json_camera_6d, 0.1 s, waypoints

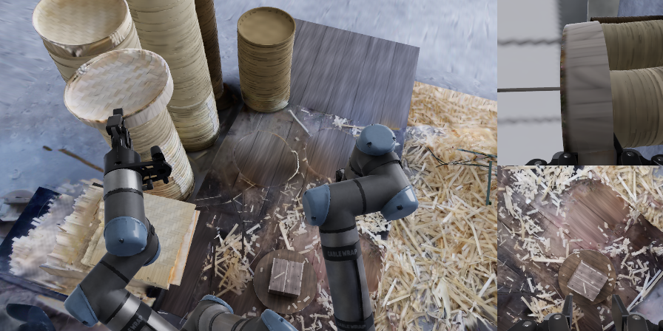R 270 109 1064, 1 53 85, 34 80 -50, 40. L -294 -109 882, -22 -81 54, 1 56 83, 31. Camera 1502, 0 -53 -85
{"right": {"position": [0.270, 0.109, 1.064], "rotation": [0.940, -0.291, 0.175, 0.340, 0.795, -0.502], "gripper": 0.040}, "left": {"position": [-0.294, -0.109, 0.882], "rotation": [0.976, -0.182, 0.116, 0.005, 0.556, 0.831], "gripper": 0.031}}

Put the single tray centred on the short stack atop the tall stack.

{"right": {"position": [0.271, 0.109, 1.063], "rotation": [0.941, -0.287, 0.181, 0.340, 0.798, -0.498], "gripper": 0.040}, "left": {"position": [-0.331, -0.162, 0.837], "rotation": [0.973, -0.194, 0.122, 0.007, 0.557, 0.831], "gripper": 0.000}}
